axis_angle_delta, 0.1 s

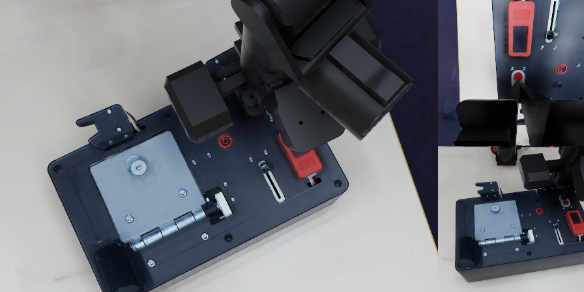R 222 129 94, 1 0 -100, 18 -98 0, 0. Camera 405 27 764, -21 6 -98, 28 96 0

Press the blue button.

rotation: 0.56 -0.75 -0.35 0.2
